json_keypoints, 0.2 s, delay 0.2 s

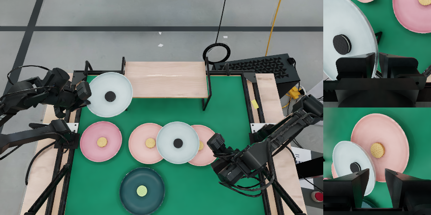R -82 -212 128, 39 36 -85, -59 -60 -53, 25. L 87 312 233, 23 -51 -83, -29 78 -56, 6. Camera -281 8 1018, 41 0 -91, 0 -100 0
{"right": {"points": [-129.6, -254.9, 229.5, -68.9, -197.9, 140.2, -95.8, -225.1, 116.0]}, "left": {"points": [59.3, 373.9, 332.5, 83.0, 322.4, 226.0, 90.4, 302.4, 240.5]}}

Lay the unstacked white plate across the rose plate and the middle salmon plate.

{"right": {"points": [-129.7, -254.8, 229.7, -69.1, -197.8, 140.3, -96.1, -225.0, 116.2]}, "left": {"points": [43.0, 351.8, 321.5, 41.7, 289.4, 218.5, 39.2, 273.3, 230.2]}}
